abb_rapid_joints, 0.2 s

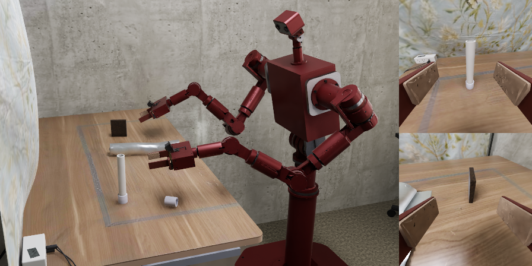R joints 143 -103 -69 -97 -19 69 -10, 674 -399 103, 85 -25 -47, -28 -96 -1, 74. L joints 29 97 -68 -70 9 38 -19, 792 262 160, 97 -21 -14, -21 -98 -1, 74. Base. Camera 1140 1728 809, -31 -89 -34, -94 34 0
T_ROB_R: MoveAbsJ [143.3,-102.9,-69.0,-96.8,-18.8,69.1,-10.1], vmax, fine, tool0;
T_ROB_R: g_MoveTo 74.0;
T_ROB_L: MoveAbsJ [29.2,96.7,-68.1,-69.9,8.8,38.4,-19.3], vmax, fine, tool0;
T_ROB_L: g_MoveTo 74.0;
Set_base [0.0,0.0,0.0];

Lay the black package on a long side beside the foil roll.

Set_base [9.6,-2.1,0.0];
